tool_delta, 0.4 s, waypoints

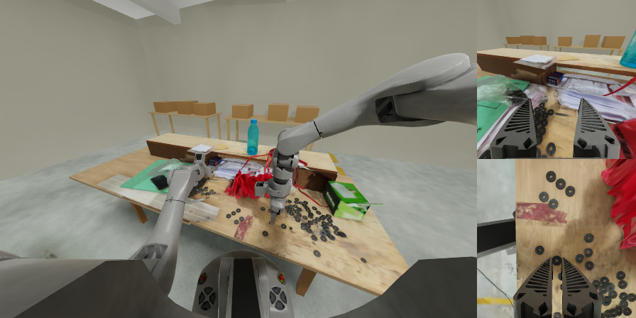R 159 550 420, -1 100 0, 33 0 94, 22. L -203 462 752, 0 45 89, 100 0 0, 119. Base. Camera 585, 0 46 89, 100 0 0

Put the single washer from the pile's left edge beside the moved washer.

R501493508500499500491 L500500500500500500500 B500500500
